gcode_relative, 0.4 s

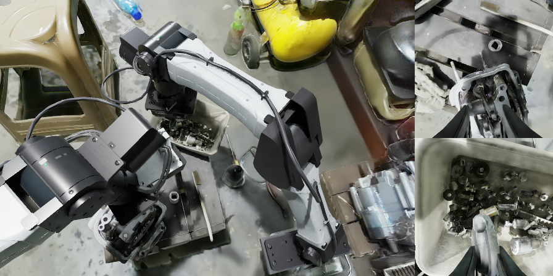R 351 -55 86, -2 -6 -100, -34 -94 6, 17. L 173 38 186, 10 -24 -97, -91 -42 1, 26. Camera 57 -2 716, 33 -18 -93, -21 -97 11

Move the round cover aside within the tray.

T1 G91 G1 X17.5 Y10.3 Z-13.3 A0.3 B-1.2 C-3.8 S4.3
T2 G91 G1 X0.0 Y0.0 Z0.0 A0.0 B0.0 C0.0 S26.4
